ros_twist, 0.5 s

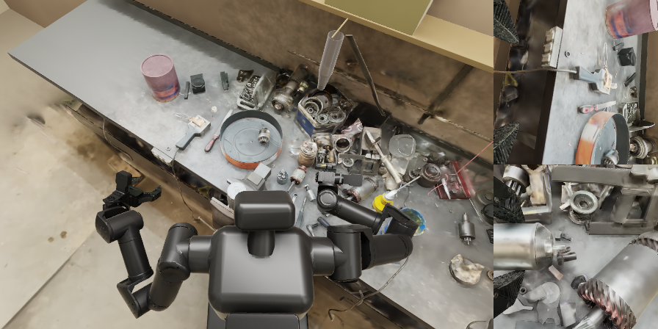R 443 -326 46, 45 -24 -86, -88 8 -48, 61. L 379 448 142, 76 -30 -58, -37 -93 -2, 95. Camera -191 18 1293, 49 2 -87, 1 -100 -2

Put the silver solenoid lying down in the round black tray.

right_twist: {linear: {x: -0.007, y: 0.001, z: 0.012}, angular: {x: 0.00, y: 0.00, z: 0.00}}
right_gripper: {position: 0.020}
left_twist: {linear: {x: 0.000, y: 0.000, z: 0.000}, angular: {x: 0.00, y: 0.00, z: 0.00}}
left_gripper: {position: 0.095}
